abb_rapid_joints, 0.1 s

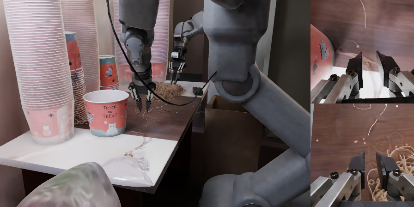R joints -135 8 74 110 29 1 -57, 275 -280 92, 5 59 -81, 100 -7 1, 18. L joints 121 31 -53 -130 -60 26 12, 280 150 88, 7 -35 -93, -98 -17 -1, 18. Camera -46 1098 428, 27 -91 -30, -96 -29 0
T_ROB_R: MoveAbsJ [-134.8,7.5,74.1,110.0,29.2,1.1,-57.1], vmax, fine, tool0;
T_ROB_R: g_MoveTo 18.0;
T_ROB_L: MoveAbsJ [120.7,30.6,-53.2,-129.8,-60.4,25.8,11.9], vmax, fine, tool0;
T_ROB_L: g_MoveTo 18.5;

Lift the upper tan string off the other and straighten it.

T_ROB_R: MoveAbsJ [-135.2,6.9,73.9,112.9,27.9,-3.3,-54.9], vmax, fine, tool0;
T_ROB_L: MoveAbsJ [124.1,34.8,-57.2,-130.6,-64.9,28.8,8.2], vmax, fine, tool0;
T_ROB_L: g_MoveTo 17.9;
